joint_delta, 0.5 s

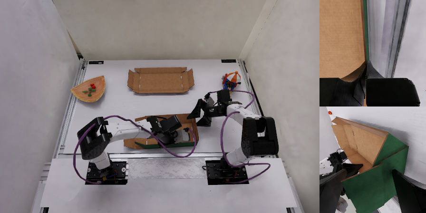R joints 2 87 44 -26 -53 23, 246 -150 70, 17 80 -57, -9 -57 -82, 87. L joints -67 95 61 -36 9 19, 121 -4 32, -1 -37 -93, -100 -6 3, 2. Camera -181 18 937, 51 1 -86, 0 -100 -1

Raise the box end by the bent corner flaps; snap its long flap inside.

R446460372714378622499 L496501501503497495498
